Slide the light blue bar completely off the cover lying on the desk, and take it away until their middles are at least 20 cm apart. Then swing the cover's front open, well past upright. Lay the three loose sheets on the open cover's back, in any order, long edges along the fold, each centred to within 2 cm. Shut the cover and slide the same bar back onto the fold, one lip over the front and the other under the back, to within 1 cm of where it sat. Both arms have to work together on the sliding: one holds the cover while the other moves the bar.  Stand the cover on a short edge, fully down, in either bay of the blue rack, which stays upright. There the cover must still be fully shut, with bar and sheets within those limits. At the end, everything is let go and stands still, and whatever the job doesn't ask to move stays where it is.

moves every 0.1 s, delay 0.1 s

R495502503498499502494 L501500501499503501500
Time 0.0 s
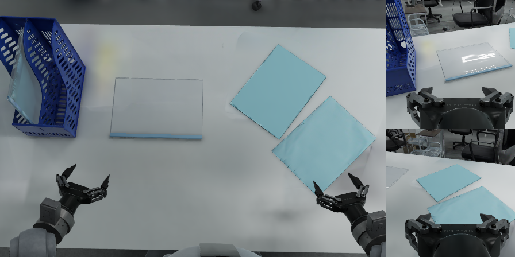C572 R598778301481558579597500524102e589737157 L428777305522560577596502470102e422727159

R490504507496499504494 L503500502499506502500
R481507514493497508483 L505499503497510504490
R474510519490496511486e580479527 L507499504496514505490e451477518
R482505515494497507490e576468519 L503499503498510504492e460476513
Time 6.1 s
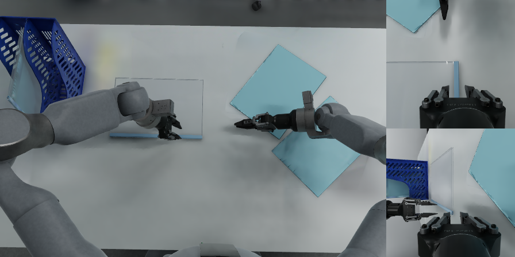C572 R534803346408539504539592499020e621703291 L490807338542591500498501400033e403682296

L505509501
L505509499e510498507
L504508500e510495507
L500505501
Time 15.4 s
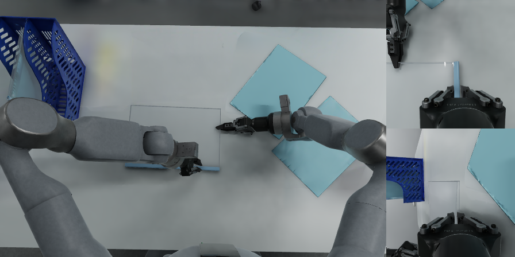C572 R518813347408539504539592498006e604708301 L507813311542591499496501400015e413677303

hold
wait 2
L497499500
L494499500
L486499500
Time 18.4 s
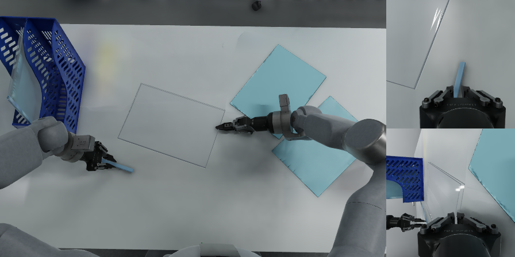C572 R518813347408539504539592499006e604708301 L432812313542591497496498400017e379672264

L472499496
L471497489
L484496477
L500493471499500500490
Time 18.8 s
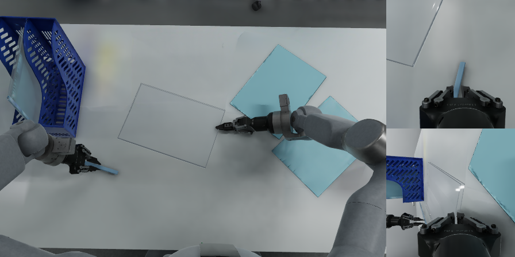C572 R518813347408539504539592499006e604708301 L421811309541591498497499400017e374678251

L511492468
L515491471501501498490e491576413
L521490471501500496490e501585410
L526487476503498494490
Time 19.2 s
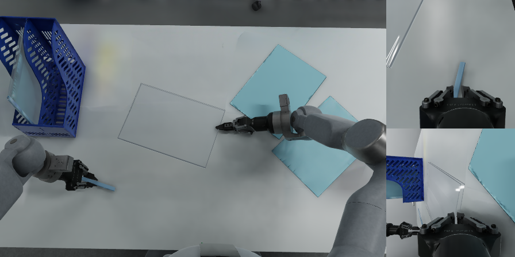C572 R518813347408539504539592499006e604708301 L427807294543590496496498400017e371696223

L520486477503500497490
L518490475
L516491480501500498490
L513493484
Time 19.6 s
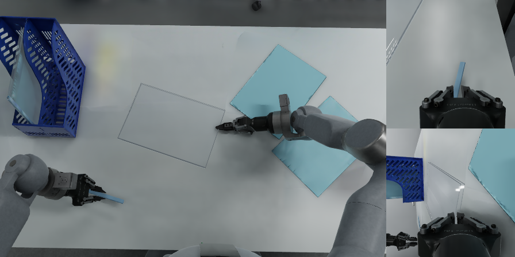C572 R518813347408539504539592499006e604708301 L433804285546589497496499400017e374706208

L509496488501500498490e503496486
L507496491e501493490
L505497491
L505497493
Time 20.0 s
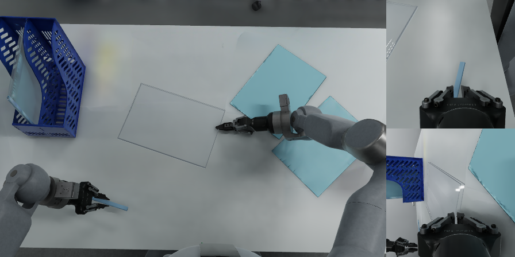C572 R518813347408539504539592499006e604708301 L436802281547588498495500400017e375706202

L503498494
L503499495501500499490
L503499495
L503498495e499492497
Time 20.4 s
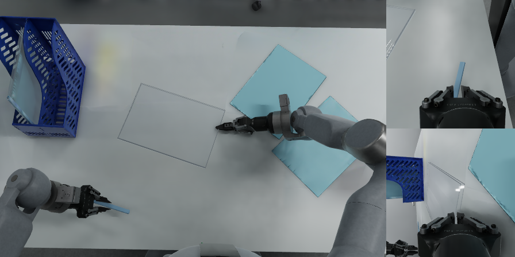C572 R518813347408539503539592499006e604708301 L437802278548588498495501400017e376706200

L503498495e498490498
L501499497
hold
hold
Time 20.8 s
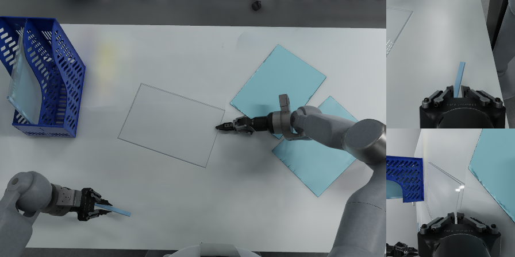C572 R518813347408539503539592499006e604708301 L438801277548588498495501400017e376704199

hold
hold
R501499499500499500495 L500505500500497501490
R502499498500497500495 L500509500500494502490
R503499497500496500495 L501513497499492503490
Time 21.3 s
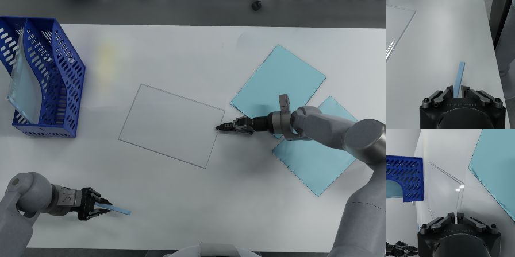C572 R519813346408539501539592499006e604708301 L437804278546589502501501400017e377704198

R502498498500495500495 L501514498499491503490
R501498498500495500495 L502514498500492503490
R501498499501495500495 L501514498500493503490
R500498498501495501495 L502512498499496501490
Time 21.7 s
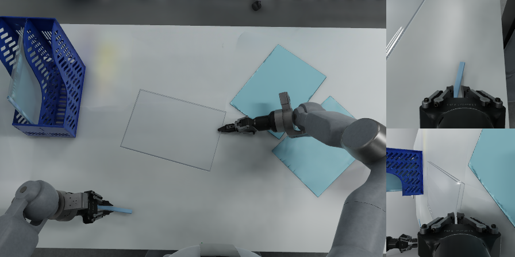C572 R520813345408539495539592502006e602708302 L438809277542591506512501401017e377705196

R500499498500495501495e487501506 L501510499
R500499498500495500495e486500506 L499508500
R500499498500495499495 L499507500
R501499498501495500495 L499504501500500501514
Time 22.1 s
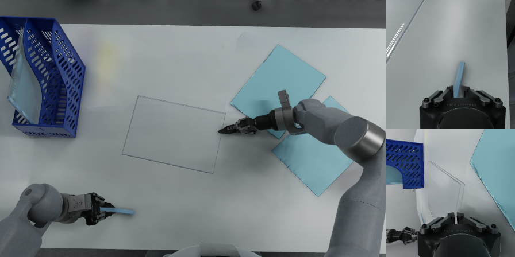C572 R521813343408539489539592504005e598709303 L438812277542591506513501401017e377706197

R501499498501495500495 L499502501
R500500498500496500495 L499500500500500500511
R500501497500496500495
L499501500500505500500
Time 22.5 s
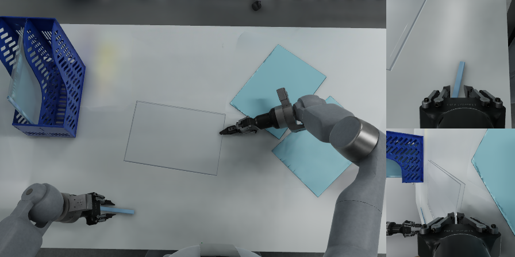C572 R521813342409539484538592507005e596710304 L438812277542591506512501401029e376705199

L499503500500510500500
L498504501500513501500
L498504500500515501500
L498504500500511500500
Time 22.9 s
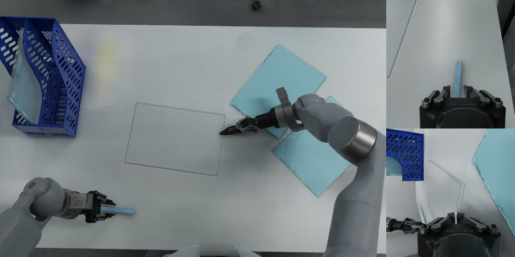C572 R521813342409539483538592507005e596711304 L438813277542591499495501400029e374703205

L498506500500507500500
L499506499500503500500
L498505500
L498503500
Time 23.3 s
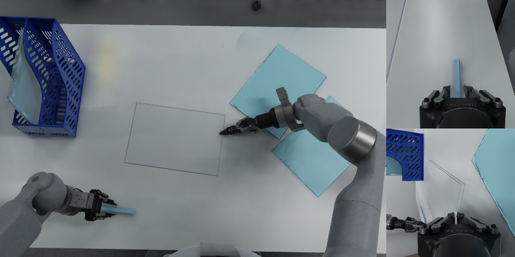C572 R521813342409539483538592507005e596711304 L438815277542591497488502401029e373702210

L498503499
L498503499
L498503499
L498503499
L498503499
L498503499
L498503499
L498503499
L498503499
L498503499
L498503499
L498503499
L498497498499499501491
L499492498499499501491
L501493499500500500493
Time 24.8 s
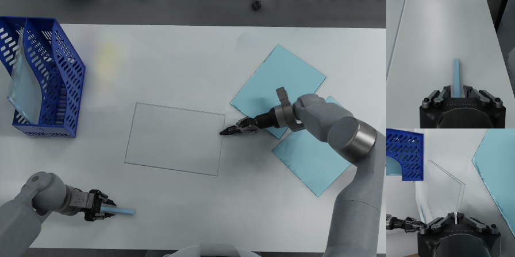C572 R521813342409539483538592507005e596711304 L438813277542591496489500401023e373702210

L501498500
hold
hold
hold
L500500500500500500480
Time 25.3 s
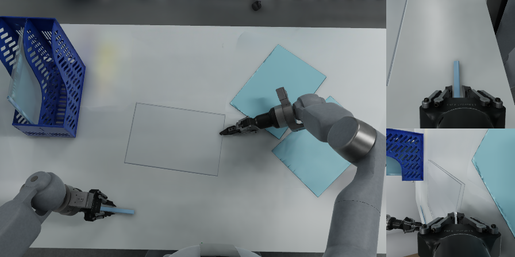C572 R521813342409539483538592507005e596711304 L438813277542591496489501401021e373702209

L500500500500500500480
L500500500500500500486
L500500500500500500486
L500500500500500500487
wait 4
R499492500499499504495 L500497500
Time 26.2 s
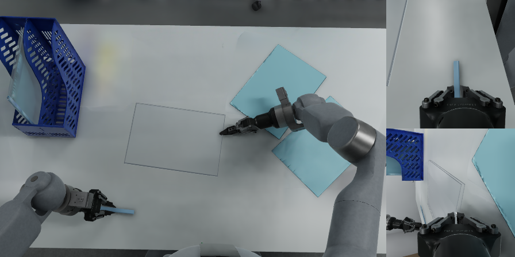C572 R521813342409539483538592507005e596711304 L438813277542591496489501401015e373702208

R499485499497498508495 L500494500
R498472503499499510495 L499490501
R496462506502500510496 L498487501500500499490
R496461507503500509497 L498488502
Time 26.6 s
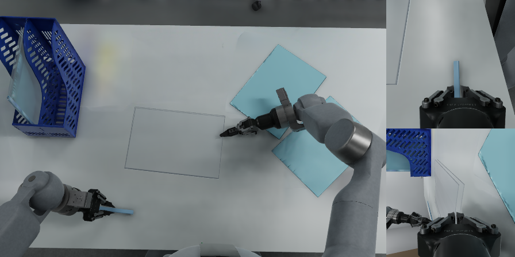C572 R521805339406528479527596507003e597710303 L437809277542591496489501401015e374702206

R494460505508499507498e520479498 L496485504500500497490
R492458503514498506498e526471497 L493481504500501495490
R492457503517498508499 L490484505500501496490
R493464500518497506499 L492489504
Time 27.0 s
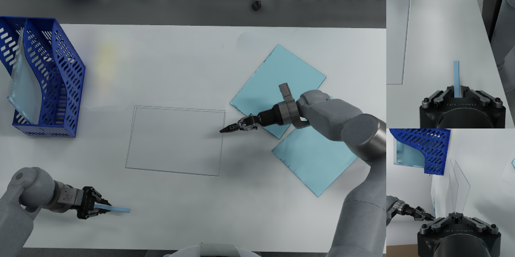C572 R519794339406527480522594524001e604703302 L435802278547588495487501401015e375703203

R495472495518497505500 L496495503
R495472494519498505500e526479489 L499498501
R496474491519498504500e529481486 Le497491503
R495472491519498505500 Le497490504
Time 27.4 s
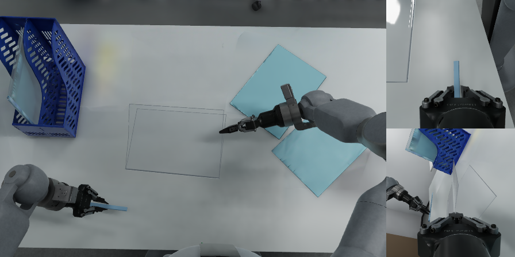C572 R519789335406531483519584550001e612694299 L435801278547588495488501401015e375703203

R495473489520498505500
R496475486519498505500
R497476483519499504500
R498479482519499503500e526486480
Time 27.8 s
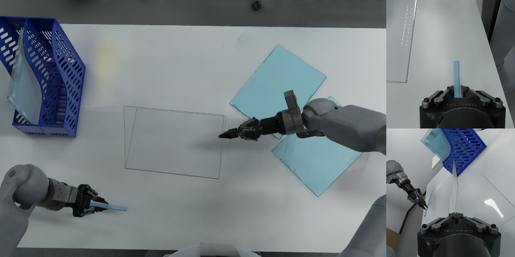C572 R518783329406533490515566573001e621688293 L434801278547588495487501401015e374701204

R497479480518498503500e526489478
R496478481519499504500
R495478480519499504500 Le498493503
R496482477518499502500 Le498493503
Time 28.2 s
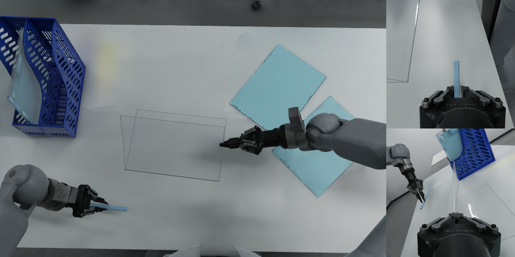C572 R518779321406534498513543589001e630683285 L435801278547588495488501401015e374701204

R496484476519499502500
R496484475519499502500e521496475
R497488474518499501500e522503473
R496489475518500502500
